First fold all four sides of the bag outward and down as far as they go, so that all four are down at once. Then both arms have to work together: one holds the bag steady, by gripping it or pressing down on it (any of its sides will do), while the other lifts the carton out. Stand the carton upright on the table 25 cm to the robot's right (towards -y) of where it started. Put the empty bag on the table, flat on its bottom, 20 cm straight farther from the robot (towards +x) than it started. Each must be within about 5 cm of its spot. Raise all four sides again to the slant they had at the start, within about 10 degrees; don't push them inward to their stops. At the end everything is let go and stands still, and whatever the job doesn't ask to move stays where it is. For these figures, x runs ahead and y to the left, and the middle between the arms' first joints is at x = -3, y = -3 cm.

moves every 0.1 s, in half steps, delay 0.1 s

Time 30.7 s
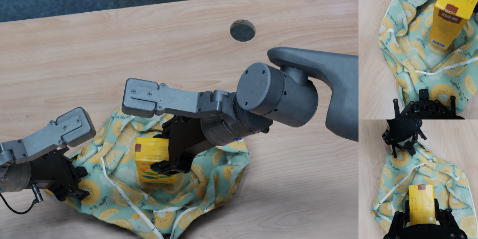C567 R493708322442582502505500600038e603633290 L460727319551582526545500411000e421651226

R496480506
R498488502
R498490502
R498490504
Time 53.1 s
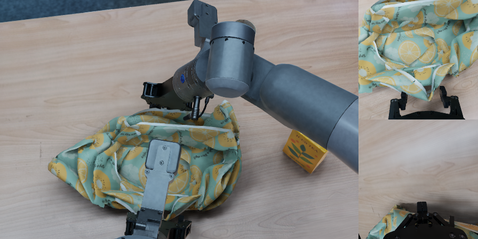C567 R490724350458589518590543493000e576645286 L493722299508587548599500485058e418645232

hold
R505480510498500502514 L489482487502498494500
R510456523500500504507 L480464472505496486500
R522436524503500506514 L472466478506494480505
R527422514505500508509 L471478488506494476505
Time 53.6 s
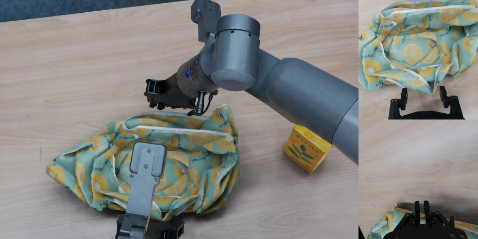C567 R492720350457589516589545492008e578645286 L490718297512585551599494488058e415641228

R526436504505500508508 L470486495506494480500
R529442494505500510518 L470486493506494478505
R535442485505500510516 L470482493508492475500
R535450487505500510511e555524472 L468488493506492480500
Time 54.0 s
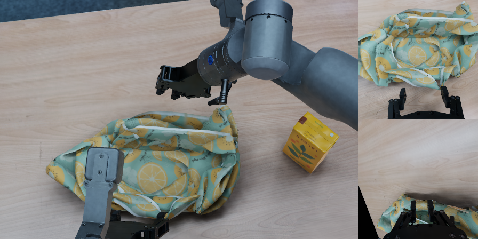C567 R497708349451586517586550494025e590645285 L484714297523579557597478492064e408632219

R534464475505500510518e554534460 L472492494505494482500
R538474457505500514516 L470490497506494476500
R537480461505500510511 L468496495504494480500
R540482459505500510518 L464500501506492480505
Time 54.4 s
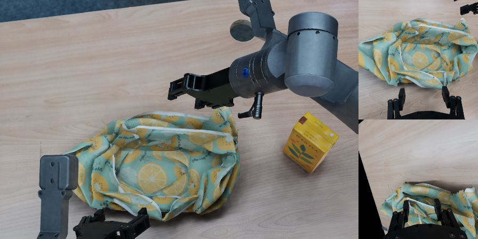C567 R505702342445581519582557496045e603650278 L478711298532572562593463494065e405624212

R540480453505498512516 L468502503506492476505
R539488461503500510510e553516448 L464508501504492482500
R537500461503500510511e545518444 L465512505506494480500
R540512455505500510509 L465516509508492475500
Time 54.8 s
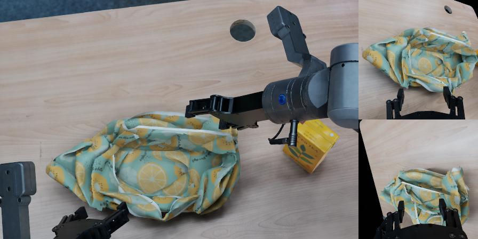C567 R512700332438576520578563498062e615652269 L471711300539563567586450497070e404621209

R539518463503500506507 L465518507506492480500
R531530468 L469518505504494482500
R528536474504502504500 L473516508506494478500
R528540474 L469520507506494480500
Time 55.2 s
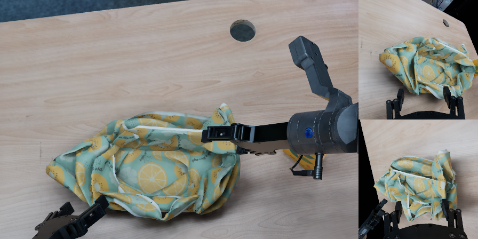C567 R518705324435573521574567500069e623654260 L464714302545552573578437498070e405622208

R517524485 L486514503501496488500
R511516493 L490510503501498490500
R511516493504500502500 L492506503503498488500
R513518489 L488510501501496490500
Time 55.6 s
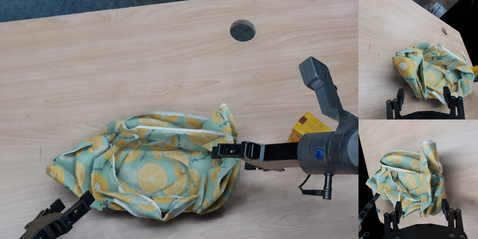C567 R522711320434572521574568500069e627653255 L459716304547546575572430498070e405625209

R513516491 L494508501501498492500
R508510497 L496506502503498492500e504516494
R506508499 L498506500501498492500e505514492
R506506499502500502500 L498508496501498492500
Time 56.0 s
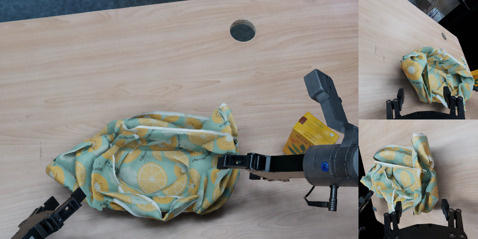C567 R524714318433572521573568500069e629653252 L456717306548542577568427498070e406627209

R506508499 L498506498501500494500
R510510499 L498504500501500494500
R506506501 L500502500
R504500504 L504502498
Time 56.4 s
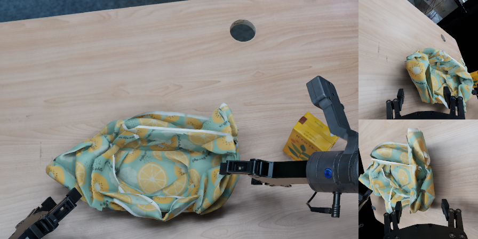C567 R525716316433571521573569500069e630653251 L455717306549540578566425498070e407629209

R501496508 L506502497
R501496508 L508500497
R501496508 L508500497
R501496508 L506500497
R501498506 L504500496
R500498504
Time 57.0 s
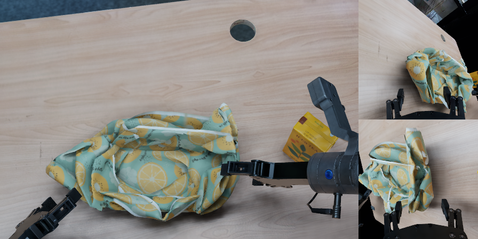C567 R525716316433571521573569500069e630653251 L455718306549540578565424498070e407629209

hold
hold
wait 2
R488514501 L509508513
R480524500 L518516524
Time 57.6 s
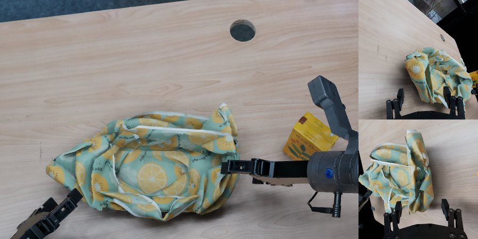C567 R525717317433571522573569501069e629653251 L456718306549539578565424498070e407630209

R476524498 L520516528
R480520500502498502500 L514512523
R486512501 L507506515
R490510499 L505504512502500500495
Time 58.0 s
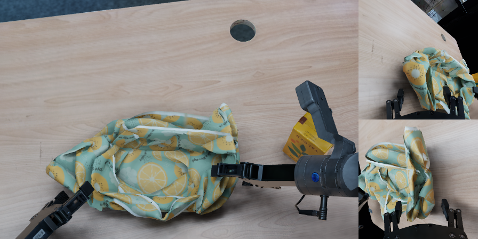C567 R522721317432570522572569502069e626656252 L460721310549539578564423498070e409634212

R490508503 L505506514502500500495
R488510503 L507506517502500500495
R488510503 L505504516
R488510501 L505504514
